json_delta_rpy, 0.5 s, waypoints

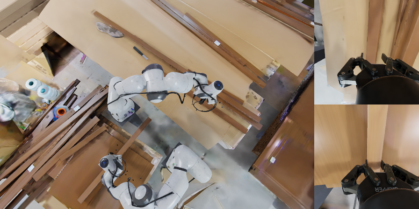R -412 101 172, 0 -1 -100, -3 100 -1, 49. L 493 -144 391, 0 1 -100, 100 9 0, 71. Camera -43 -77 1602, 19 16 -97, 66 -75 0

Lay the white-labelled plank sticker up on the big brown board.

{"right": {"position": {"x": 0.3, "y": 1.5, "z": -27.5}, "rotation": {"roll": 0.0, "pitch": 0.0, "yaw": 0.2}, "grip": 0.96}, "left": {"position": {"x": 2.8, "y": -4.0, "z": -40.3}, "rotation": {"roll": -0.7, "pitch": -0.5, "yaw": -0.1}}}
